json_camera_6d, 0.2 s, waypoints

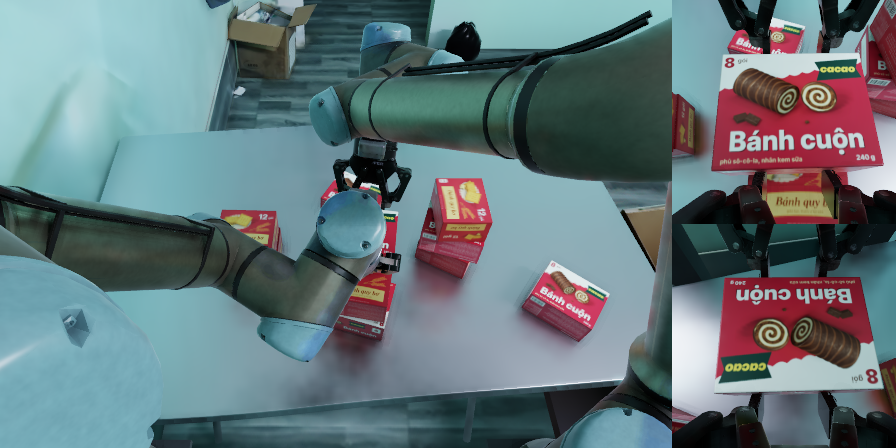R 58 -21 908, -8 88 47, -99 -14 10, 48. L 36 70 838, 7 22 97, 99 14 -10, 48. Camera 884, 0 -61 -79
{"right": {"position": [0.058, -0.021, 0.908], "rotation": [-0.152, 0.453, -0.878, -0.985, -0.139, 0.099], "gripper": 0.048}, "left": {"position": [0.036, 0.070, 0.838], "rotation": [0.157, -0.966, 0.207, 0.985, 0.138, -0.104], "gripper": 0.048}}

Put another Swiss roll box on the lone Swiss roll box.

{"right": {"position": [0.058, -0.032, 0.919], "rotation": [-0.178, 0.449, -0.876, -0.980, -0.162, 0.116], "gripper": 0.049}, "left": {"position": [0.034, 0.057, 0.851], "rotation": [0.182, -0.961, 0.206, 0.980, 0.160, -0.118], "gripper": 0.048}}
